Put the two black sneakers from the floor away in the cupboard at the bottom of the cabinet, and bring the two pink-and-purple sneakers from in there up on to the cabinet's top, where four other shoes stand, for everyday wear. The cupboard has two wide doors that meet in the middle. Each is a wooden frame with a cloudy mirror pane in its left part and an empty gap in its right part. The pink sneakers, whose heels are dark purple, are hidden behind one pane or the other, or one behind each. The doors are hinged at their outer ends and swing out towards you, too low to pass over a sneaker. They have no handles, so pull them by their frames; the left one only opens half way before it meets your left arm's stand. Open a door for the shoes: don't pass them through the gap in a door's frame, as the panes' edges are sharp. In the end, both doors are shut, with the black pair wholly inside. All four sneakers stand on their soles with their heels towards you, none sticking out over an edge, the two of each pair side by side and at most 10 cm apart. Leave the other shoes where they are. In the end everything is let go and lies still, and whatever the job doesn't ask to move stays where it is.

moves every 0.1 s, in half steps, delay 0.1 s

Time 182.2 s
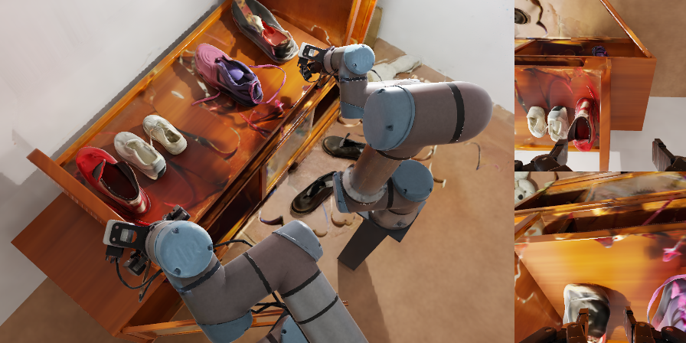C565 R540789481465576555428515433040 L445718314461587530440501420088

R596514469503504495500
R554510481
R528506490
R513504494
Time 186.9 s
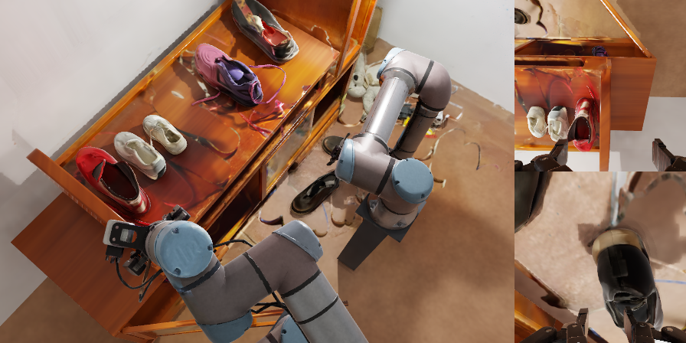C565 R580956465447583482534502406040 L445718314461587530440501420088

R500504497
hold
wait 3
R496510501497510500494
R488520502493518498494
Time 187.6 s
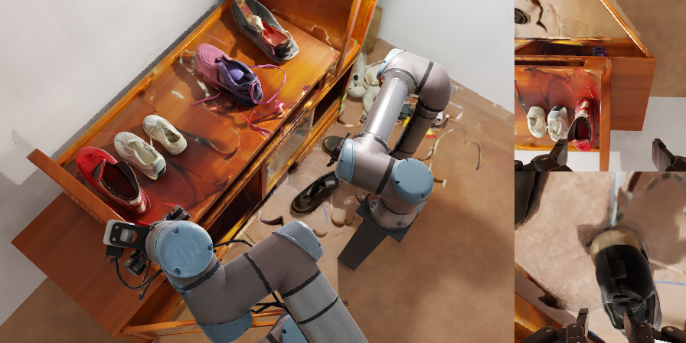C565 R580957464447583482535502406040 L445718314461587530440501420088

R488520502493520498494
R485528504490524498490
R481532505490528498500
R484528506490524498500
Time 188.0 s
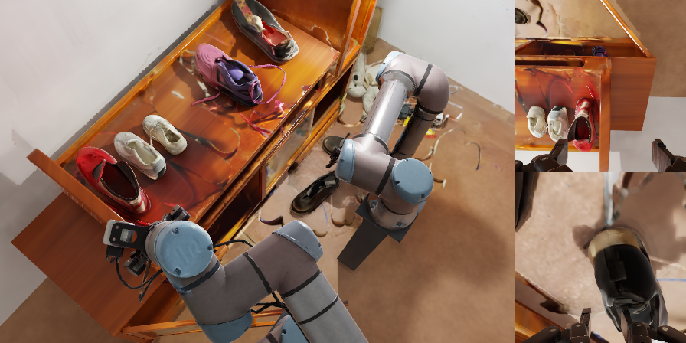C565 R579960464447583483527498404034 L445718314461587530440501420088

R483532501493518498500
R482534500496510498500
R480538498
R479540497
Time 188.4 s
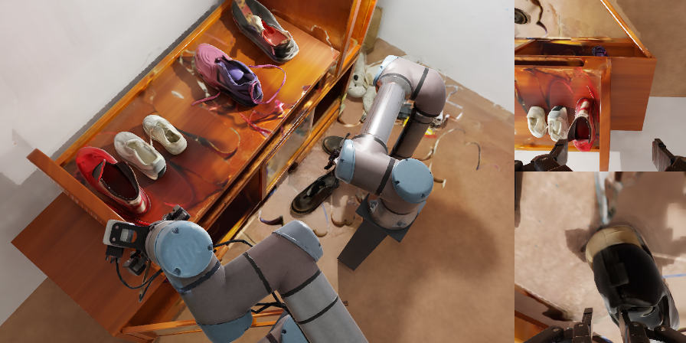C565 R577964464446583485520495402030 L445718314461587530440501420088

R479540497
R481540495
R481538495
R483536496
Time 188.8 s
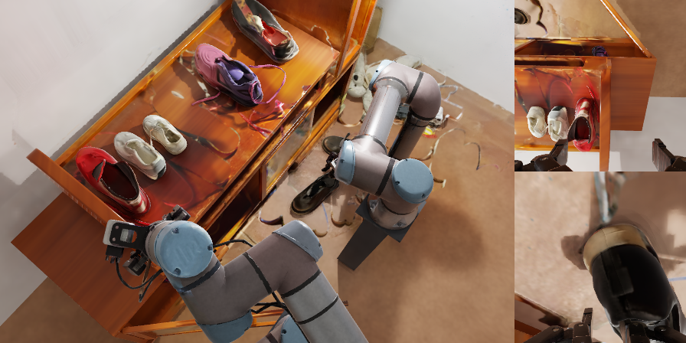C565 R575969464446583485519495402030 L445718314461587530440501420088

R483532496
R487522497500500500470
R492514499500500500470
R496508501500500500470
